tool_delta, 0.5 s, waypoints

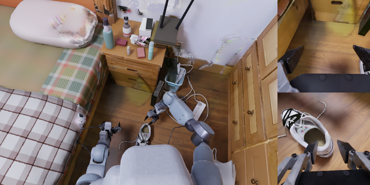R 75 1314 426, -52 78 -34, -56 -1 83, 44. L -176 1192 395, 10 56 83, 99 -2 -11, 101. Camera 1448, 1 88 47, 100 -1 0

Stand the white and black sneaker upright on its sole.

R485501553502499499499
